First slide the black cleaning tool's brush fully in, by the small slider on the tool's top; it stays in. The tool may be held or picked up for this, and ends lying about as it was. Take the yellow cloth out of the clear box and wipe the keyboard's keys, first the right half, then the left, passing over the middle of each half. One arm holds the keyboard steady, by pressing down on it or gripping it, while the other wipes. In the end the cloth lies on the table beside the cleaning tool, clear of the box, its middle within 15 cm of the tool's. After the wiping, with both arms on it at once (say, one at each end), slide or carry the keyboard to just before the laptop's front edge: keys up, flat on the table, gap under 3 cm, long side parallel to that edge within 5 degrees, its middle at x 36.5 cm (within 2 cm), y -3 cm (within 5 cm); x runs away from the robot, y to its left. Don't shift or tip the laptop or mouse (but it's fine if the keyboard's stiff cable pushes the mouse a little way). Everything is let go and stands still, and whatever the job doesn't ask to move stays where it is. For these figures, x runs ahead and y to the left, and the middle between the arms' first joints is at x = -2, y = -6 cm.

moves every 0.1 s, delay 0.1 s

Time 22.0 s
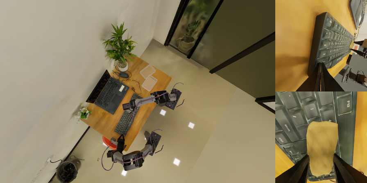C579 R493821273499600509424494565042 L465822201507564576512423563000

R472502445488501505500 L504502501
R468502435486500506500 L504502501
R464501429486500507500 L504502501
R468503433486500508500 L504502501
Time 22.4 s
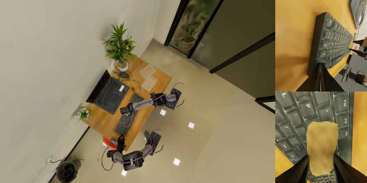C579 R488821264498600508424494565042 L465822201507564576512423563000

R471501442487501506500 L504502501
R472501447487501505500 L504502501
R473503447488501505500 L504502501
R468503439487501506500 L504502501
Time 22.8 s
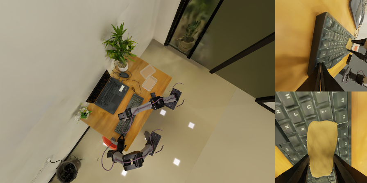C579 R481821253495600504425493565042 L465822201507564576512423563000

R473504440488500506500 L504502501
R471500432486500505500 L504502501
R468501429484500507500 L504502501
R476498432484499507500 L504502501
